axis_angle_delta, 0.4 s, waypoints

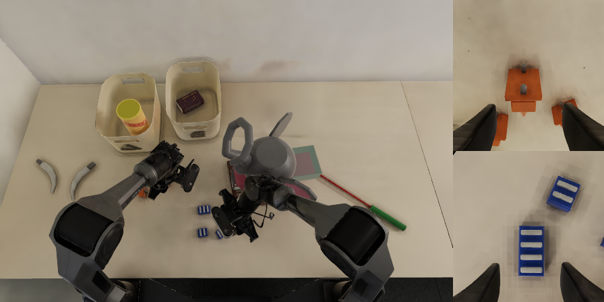R 184 11 47, -24 34 -91, 84 54 -2, 46. L 319 211 77, 11 26 -96, -93 36 -1, 52. Camera 21 8 915, 42 1 -91, 0 -100 -1

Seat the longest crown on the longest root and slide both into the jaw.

right position: -0.8 1.5 -3.3; rotation: 0.08 -0.25 -0.97 1.3; gripper: 4.6
left position: 0.7 -0.2 -2.5; rotation: 0.93 -0.37 -0.02 6.3; gripper: 5.2
